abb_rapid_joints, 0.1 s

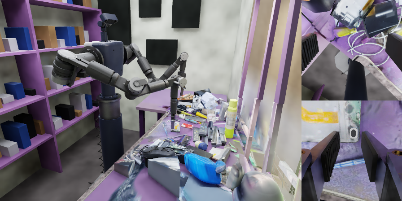R joints -29 107 38 -44 38 97 33, 493 16 43, 0 -1 -100, 25 -97 1, 27. L joints -129 -106 88 -103 23 144 -32, 446 414 151, -8 0 -100, 67 -74 -5, 74. Camera 757 -1145 664, -32 88 -34, 94 35 0
T_ROB_R: MoveAbsJ [-28.8,106.6,37.7,-43.9,37.6,96.8,33.2], vmax, fine, tool0;
T_ROB_R: g_MoveTo 26.6;
T_ROB_L: MoveAbsJ [-128.5,-105.8,87.8,-102.8,22.8,144.4,-32.0], vmax, fine, tool0;
T_ROB_L: g_MoveTo 74.0;

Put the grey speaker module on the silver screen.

T_ROB_R: MoveAbsJ [-28.9,106.7,37.4,-43.9,38.2,96.4,30.1], vmax, fine, tool0;
T_ROB_R: g_MoveTo 28.5;
